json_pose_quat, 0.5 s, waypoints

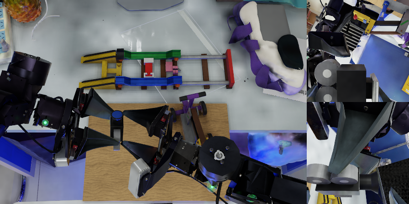R 178 36 264, 47 88 -11, 42 -11 90, 77. L 182 60 258, -17 -90 -41, 90 3 -43, 59. Camera -5 -2 855, 37 -2 -93, -4 -100 1
{"right": {"position": [0.178, 0.036, 0.264], "rotation": [0.018, 0.332, 0.668, 0.666], "gripper": 0.077}, "left": {"position": [0.182, 0.060, 0.258], "rotation": [0.235, 0.498, 0.677, -0.488], "gripper": 0.059}}

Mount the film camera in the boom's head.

{"right": {"position": [0.187, 0.049, 0.262], "rotation": [0.020, 0.333, 0.668, 0.665], "gripper": 0.078}, "left": {"rotation": [0.235, 0.498, 0.676, -0.489], "gripper": 0.018}}
